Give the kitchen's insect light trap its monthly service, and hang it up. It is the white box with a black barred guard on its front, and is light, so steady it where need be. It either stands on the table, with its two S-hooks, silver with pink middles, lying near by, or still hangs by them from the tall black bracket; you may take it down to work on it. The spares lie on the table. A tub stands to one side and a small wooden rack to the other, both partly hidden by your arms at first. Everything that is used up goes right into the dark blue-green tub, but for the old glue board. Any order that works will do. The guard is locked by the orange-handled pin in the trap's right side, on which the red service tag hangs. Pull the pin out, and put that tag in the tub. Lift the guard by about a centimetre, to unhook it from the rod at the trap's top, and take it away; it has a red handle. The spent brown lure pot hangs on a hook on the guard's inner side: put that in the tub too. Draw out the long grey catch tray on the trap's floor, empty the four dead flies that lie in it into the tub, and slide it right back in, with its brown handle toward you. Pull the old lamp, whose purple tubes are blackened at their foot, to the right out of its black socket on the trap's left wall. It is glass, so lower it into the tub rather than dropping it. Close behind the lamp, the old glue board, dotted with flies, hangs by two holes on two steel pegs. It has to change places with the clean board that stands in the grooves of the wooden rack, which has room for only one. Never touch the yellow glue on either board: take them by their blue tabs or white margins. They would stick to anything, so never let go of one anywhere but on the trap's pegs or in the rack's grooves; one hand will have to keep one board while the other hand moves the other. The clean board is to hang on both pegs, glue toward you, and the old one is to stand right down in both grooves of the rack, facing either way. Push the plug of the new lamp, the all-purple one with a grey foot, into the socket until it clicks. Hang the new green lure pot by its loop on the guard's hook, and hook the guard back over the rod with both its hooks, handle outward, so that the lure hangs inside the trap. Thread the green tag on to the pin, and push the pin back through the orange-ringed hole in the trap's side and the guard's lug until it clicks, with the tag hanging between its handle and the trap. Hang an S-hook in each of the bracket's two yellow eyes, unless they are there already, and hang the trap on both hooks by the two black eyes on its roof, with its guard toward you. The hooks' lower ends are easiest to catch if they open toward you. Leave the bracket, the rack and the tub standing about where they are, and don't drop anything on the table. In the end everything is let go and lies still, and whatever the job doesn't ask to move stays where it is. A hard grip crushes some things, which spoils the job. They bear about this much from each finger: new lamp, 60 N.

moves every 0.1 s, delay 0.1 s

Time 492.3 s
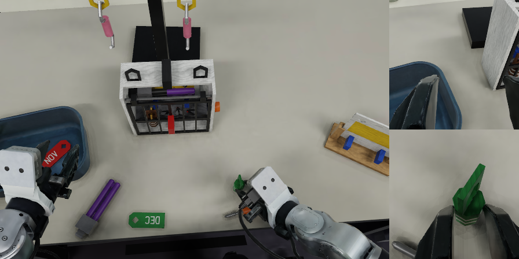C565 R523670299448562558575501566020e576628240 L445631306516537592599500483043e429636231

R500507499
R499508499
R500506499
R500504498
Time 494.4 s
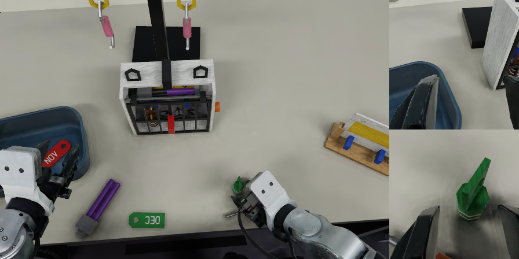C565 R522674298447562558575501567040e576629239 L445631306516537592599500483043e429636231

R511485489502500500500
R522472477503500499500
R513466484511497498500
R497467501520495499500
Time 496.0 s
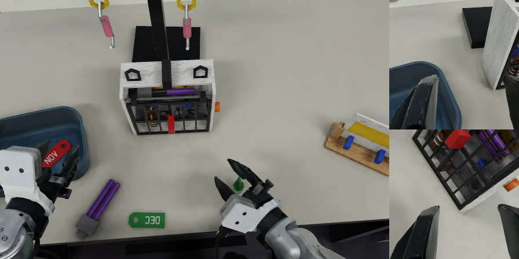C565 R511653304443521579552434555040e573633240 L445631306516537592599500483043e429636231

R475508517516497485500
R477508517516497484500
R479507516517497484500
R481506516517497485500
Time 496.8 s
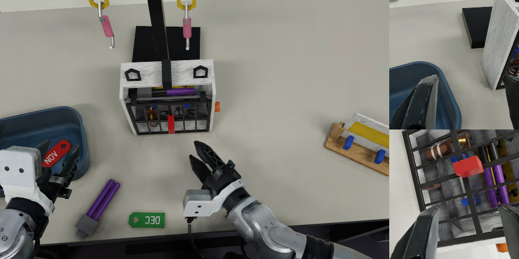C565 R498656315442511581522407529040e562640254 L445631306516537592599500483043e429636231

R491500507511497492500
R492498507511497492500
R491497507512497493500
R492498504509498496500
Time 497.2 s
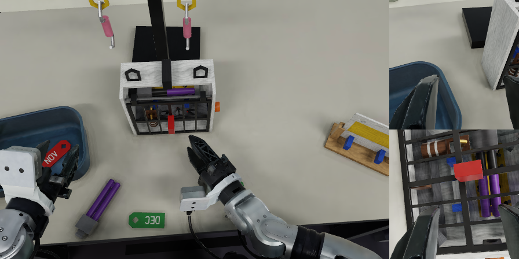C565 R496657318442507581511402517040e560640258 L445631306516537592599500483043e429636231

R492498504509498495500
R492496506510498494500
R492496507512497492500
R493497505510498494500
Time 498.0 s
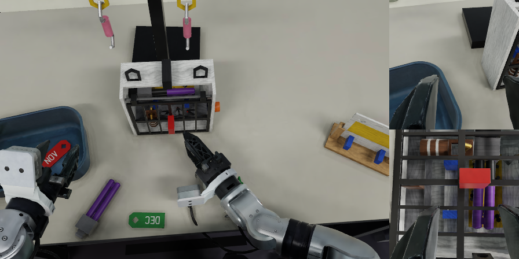C565 R494658321440502580499400502040e557640261 L445631306516537592599500483043e429636231

R495494501
R496496500
R498498500
hold
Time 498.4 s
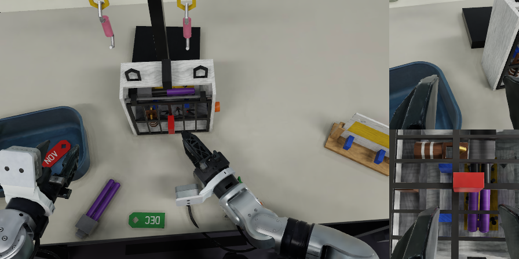C565 R494657321439501579500400501040e557641261 L445631306516537592599500483043e429636231

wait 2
R490499510501499501500 L499501500
R481500519501499502500
R482502520
R490505517
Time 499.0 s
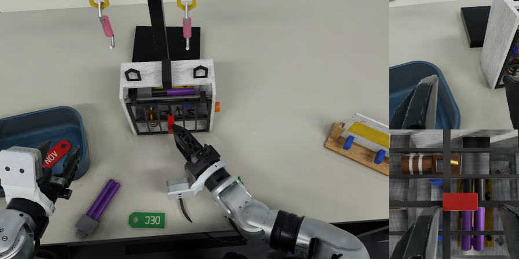C565 R488655324438497578502400498040e553641264 L445631306516537592599499483043e429636230

R497503510
R500502505
R501501502499500501460
R502500502500500501460
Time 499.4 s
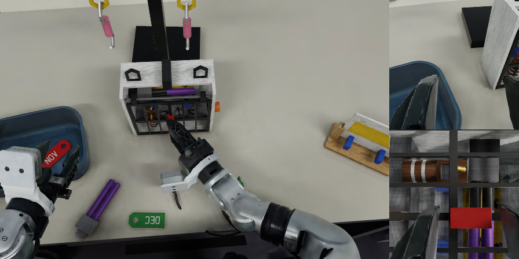C565 R486656327438498578501400499033e549641266 L445631306516537592599499483043e429636230

R501499502500500501476
R501499502499501501478
R502499502499501501478
R501500501500501501478
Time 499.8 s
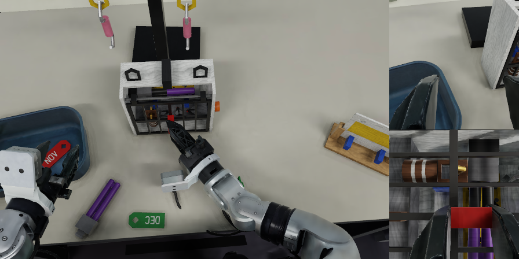C565 R486656327438498578502400499024e549641267 L445631306516537592599499483043e429636230

hold
hold
R501492500
R501484500
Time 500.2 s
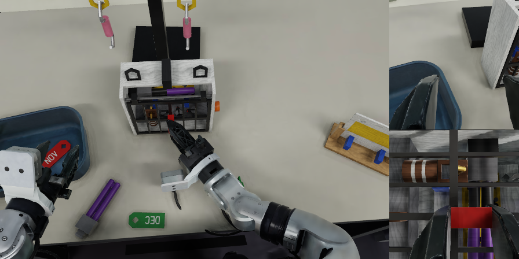C565 R486656328438498578502400499024e549641267 L445631306516537592599499483043e429636230

R499484498
R500489500
R500496488
R501497477
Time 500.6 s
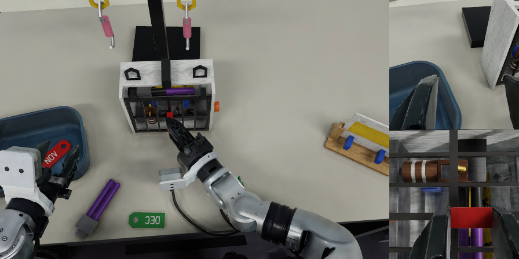C565 R486653327439498579504400501024e550641266 L445631306516537592599499483043e429636230

R501497464 L507501498500506499493
R502498460 L513502495500512499493
R501496465 L513501495500512500500
R503492471502492499490 L515500495501514501500
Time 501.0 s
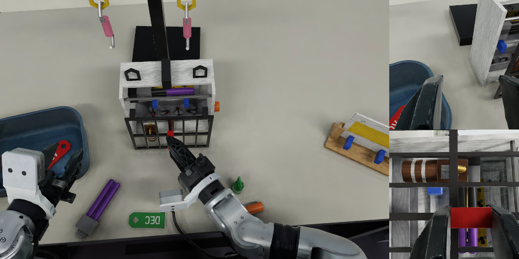C565 R486653316439498579504400501024e554642261 L448632305524537590597498475037e429636229

R507490474502485498490 L518501494501518501500e495491492
R509489478501480498490 L520503493501520501500e494490492
R506487481499477501490 L521502493501521500500
R507486486499477501490 L522501493501521500500
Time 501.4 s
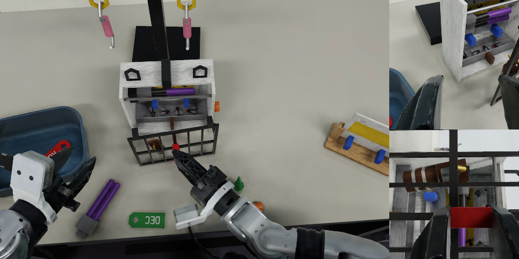C565 R490649309427499568501400499024e563637260 L455633303543537582589498454037e428634227

R509486488499477501490 L522502492500521501500
R510488488499478501490 L522503492500521501500
R511489488498478500490 L522503492501521500500
R512489489498479500490 L521503492501521500500
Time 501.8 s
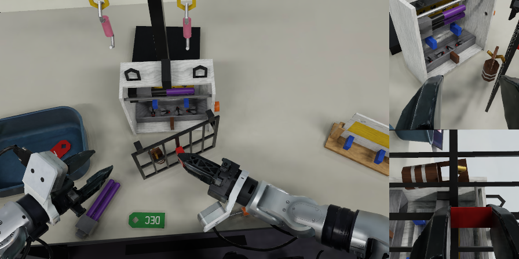C565 R492644305411498545502400499024e569626264 L463634301563536569574498433037e427632228

R514490490498479500490 L521504491500522500500
R515492490497479499490 L521504491500522501500
R517492490498479499490 L521504491500521501500
R518491490498479498490 L521504491500521500500
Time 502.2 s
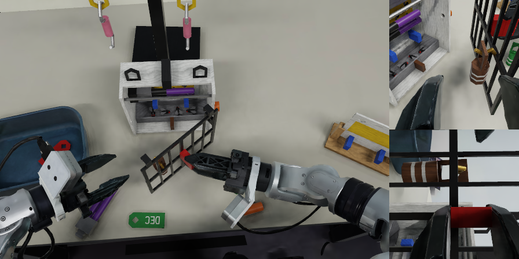C565 R495639301402497519503400500024e570619268 L470635298579536550554498416037e426631232

R518492491498480498490 L521504490500521500500
R517491492498480498490 L521505490500521500500
R516491492498480498490 L520505490499521501500
R516492492498481498490 L519505491499520501500
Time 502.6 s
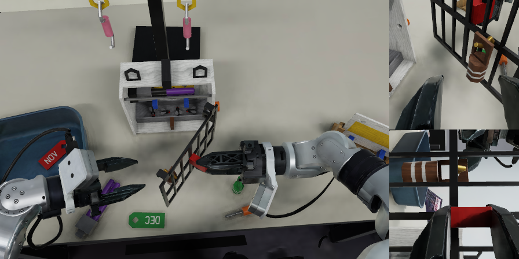C565 R500635298400498492502400499024e567614273 L478636295589535528530499405037e426631239

R515494494498485498490 L516504492499517500500
R513496496498488498490 L513503493499514500500
R509498499498493499490 L508502495500508500500
R505500501 L507501496500507500500
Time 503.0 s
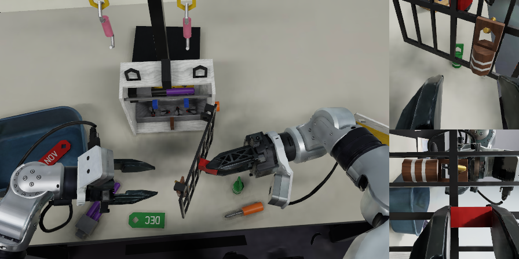C565 R504632295404499472501400501024e563612278 L484638293593536510511498401037e427631245

R503500502 L507499497501507500500
R502499502 L508499497501508500500
R501499502 L508499497501508499500
R501499503 L508499497500508499500
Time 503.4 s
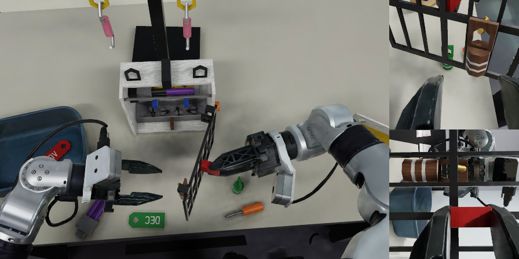C565 R504632295405499470500400502024e562611278 L487638292593536502503498400037e428632248

R501499503 L506498498500506499500
R501499502 L503498499501503500500
L502497500
L501496501
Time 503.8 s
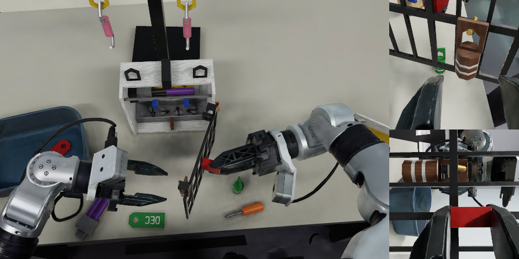C565 R505632295404499471500400502024e562611278 L488639291593536496497497400037e429632250

L501496501
L501496500
L501497500
L501498500
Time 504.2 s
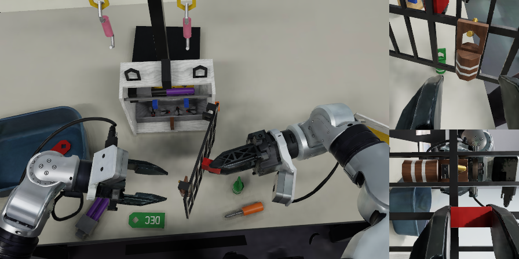C565 R505632295404499471500400502024e562611278 L488639291593536496496498400037e429632250

hold
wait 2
L512505500500500499500
R500500499 L523512499501501498500
L525514498
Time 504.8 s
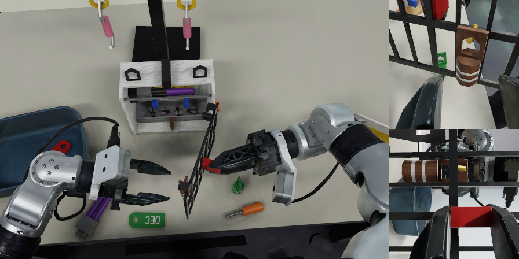C565 R505632295404499471500400502024e562611278 L491639291594534496496499400037e430633250

L520512497
L511507498
L505504498
L502502499500500501463
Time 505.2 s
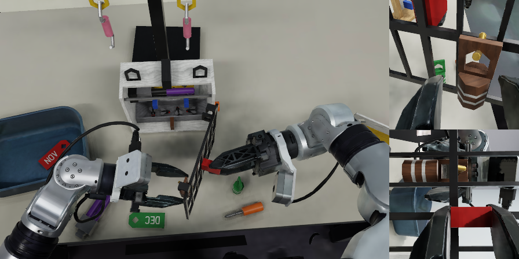C565 R505632295404500471500400502024e562611278 L497642291594534495495500400037e433636252

L502501499500500500463
L502501498499500500478
L501502499499500500480
L501502499499500500480
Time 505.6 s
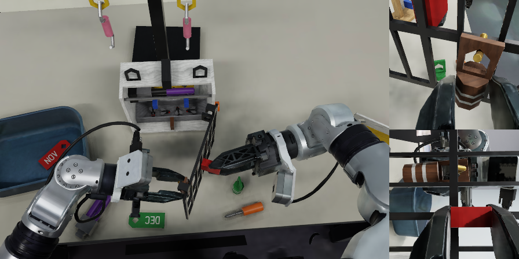C565 R504632295404500471500400502024e562611278 L497642291594534496496500400021e433636252

L501501499500500500480
hold
hold
L500496499
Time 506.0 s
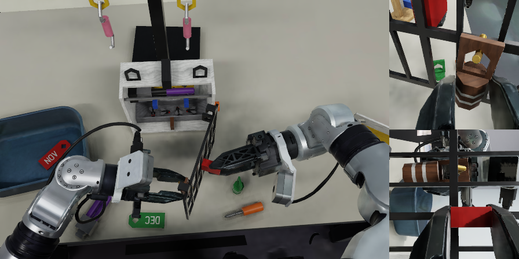C565 R505632295404500471500400502024e562611278 L497642290594534496496500400021e433636252

L500491499
L499492500
L499493500
L491496504
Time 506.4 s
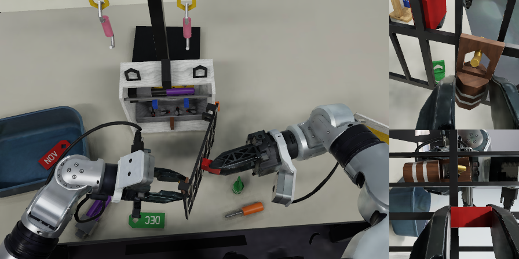C565 R505632295404499471501400502024e562611278 L497641290594535496496500400021e432635252

L483496507
L471497512500498500490
L464499515500496501490
L466499515501496501490
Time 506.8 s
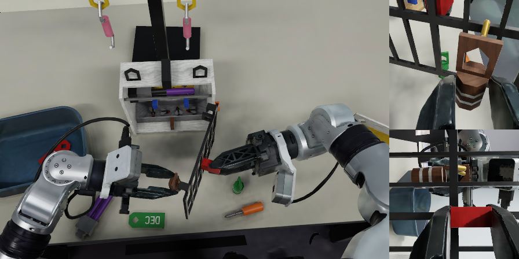C565 R504632295404499471501400502024e562611278 L491641293593536497497499400020e431634251

R501501501498507498490 L466499517502492504490
R501502501495513496490 L464502520502488507490
R499498501495512498490 L469502517502488507490
R497496501494512499490 L469502518502487507490e490486494
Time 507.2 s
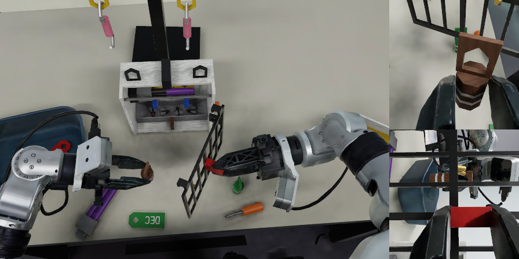C565 R506634296402503481496400505024e566611275 L480642298591541505506499400020e428630250

R498498502493514498490 L466502520503486509490e490484494
R500499501493512499490 L470502518503488507490
R499499501492512499490 L472502516502488506490
R501500501491513498490 L466502519502486508490
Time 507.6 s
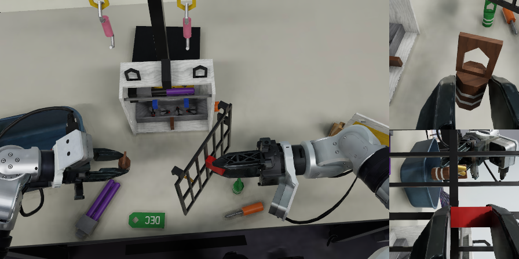C565 R506633296400505496494401513024e571609270 L469644303585549518520502402020e425627248

R502499501492512498490 L468501518502487508490
R501500501491512498490 L467501519503486508490
R503501502490513497490 L464501521503485509490
R504501502491511498490 L467500518503487508490
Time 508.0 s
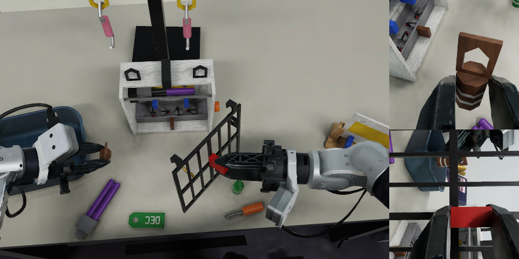C565 R507633298401510511493403523024e575606265 L459646308577556531534505406020e424625247

R504501502490511498490 L466501518503487508490
R506502502489512497490 L463501520503486509490
R506501502490511498490 L467499518503487508490
R506502502489511498490 L466500517503487509490
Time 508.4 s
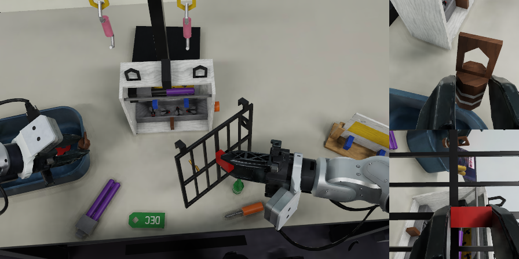C565 R510633299404515524494406534024e577602260 L449648314566562542547510412020e424623248

R508502503487512497490 L463502518502485510490
R508502502488510498490 L467501516502487509490
R508503502488509498490 L465502516502487509490
R510503504487510497490 L461503518502485510490
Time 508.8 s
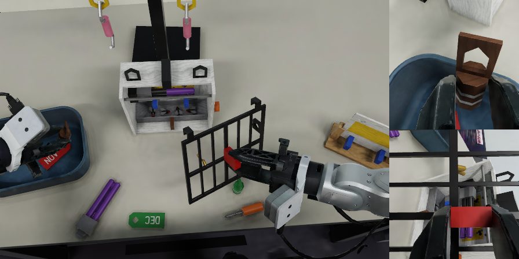C565 R513633301409522534496411546024e578599256 L438650319552567552558517420020e424622250

R510502504488509497490 L466501516502487508490
R510502504487508497490 L469510513501488507490
R512504505486509497490 L469518513501488508490
R511504506488508497490 L473518512502490507490
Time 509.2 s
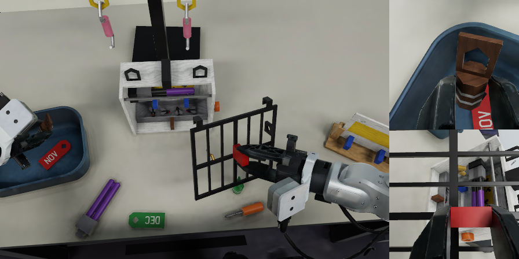C565 R517634303414531540498419558024e579596253 L428653324538571560567524430020e425622252

R511505506488508497490 L482524507501494505490
R512506507487508497490 L489531503501497503490
R513505507487508497490 L493532502
R515507510485509496490 L494525502
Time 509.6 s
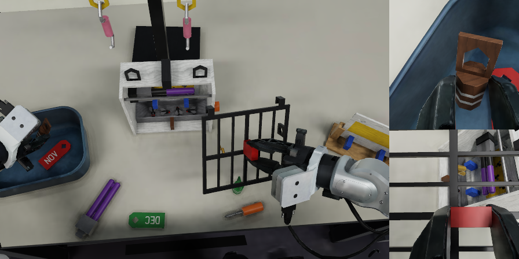C565 R521635305420541543501428570024e579594251 L423664326531572562571526434020e428626255

R519509514483510494490 L494519501
R522513518481512494490 L495510501
R522516520481512494490 L496503501
R520520522480511495490 L497498501
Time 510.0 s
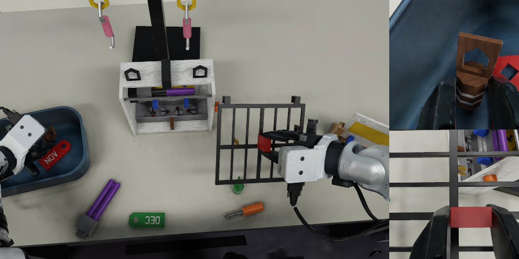C565 R528639310429555543506443582024e578594252 L423671326530572562571527435020e430628258

R519523523481511495490 L498497501
R518526525482511495490 L498496502
R517528526483511495490 L498497501
R512521521488509497490 L498497501
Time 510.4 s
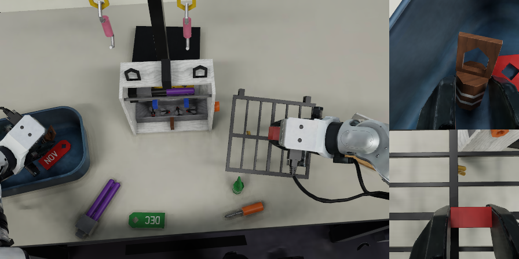C565 R535647319439569538514462592024e577598260 L422671327529572563571528435020e430628258

R512523520489509497490 L498498500
R510526518490508497490 L498499500
R508527519490507497490
R507517513494505498490
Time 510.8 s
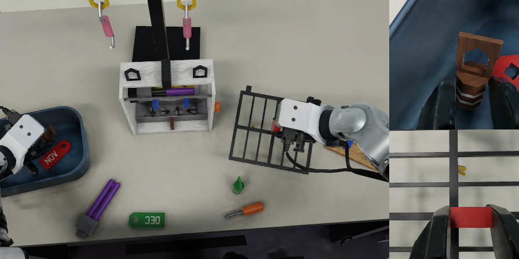C565 R538656326445576534522474594024e573602267 L422670327529572563571528435020e430628258

R504516506496503499490
R501517502
R498518500
R498514501
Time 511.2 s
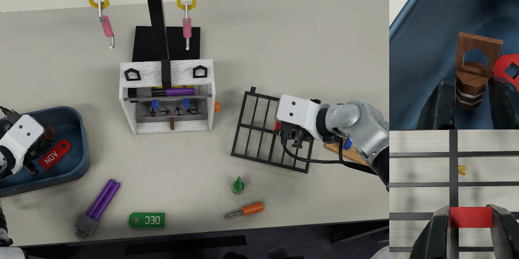C565 R540662328448579533527478594024e571606270 L422670327529572563571528435020e430628258

R498512501
R497511500
R497509500
R497509499
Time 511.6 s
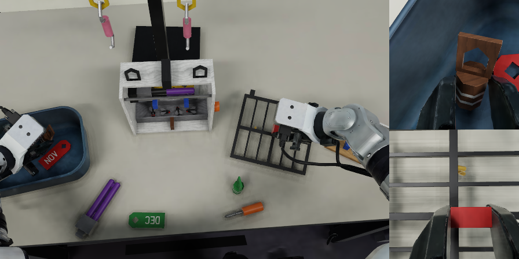C565 R541666328448578533527478594024e570609271 L422670327529572563571528435020e430628258

R497510499
R497510499
R496507499
R496504499
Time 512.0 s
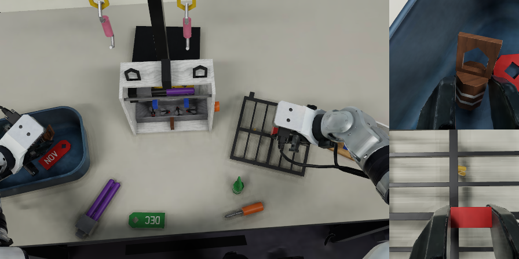C565 R541668328448578533527478594024e569610272 L422670327529572563571528435020e430628258

R496503499
R496503498
R496503498
R498502498
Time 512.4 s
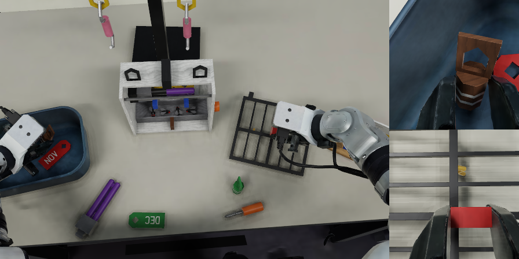C565 R540668329448578534527478594024e569610272 L422670327529572563571528435020e430628258

R499502498
R499502499
R499502499
hold
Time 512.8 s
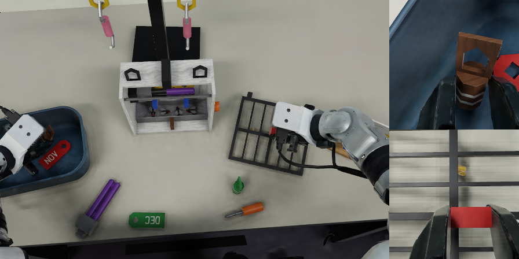C565 R540668329447578533526477594024e569610272 L422670327529572563571528435020e430628258

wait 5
R501501499499501500522 L500500500500500500514
R501501499499501500522 L500499500500500500514
R510483493500501501516 L500478500500500500507
R519462489502501502500 L501457501
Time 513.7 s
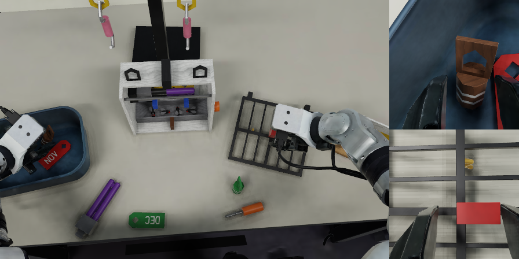C565 R541670327448580531526480594043e570610271 L421670327528573563570529435031e430627257

R516458489504505505500 L509451496501498498500
R506464493505510508500 L517458491502496496500
R498473496505511509500 L519466489503496495500
R501477496505512509500 L525470487505494495500
